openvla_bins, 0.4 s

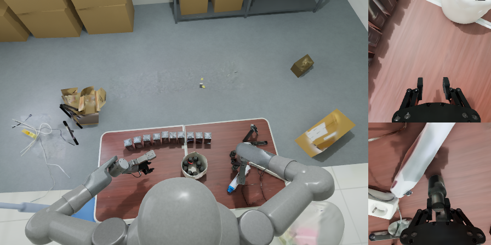R 323 258 1285, 3 43 90, -99 -10 8, 20. L -199 257 1226, 46 15 88, 48 79 -39, 34. Camera 1369, -2 -43 -90

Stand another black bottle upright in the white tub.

89 108 81 128 127 128 51 128 128 128 128 128 128 126
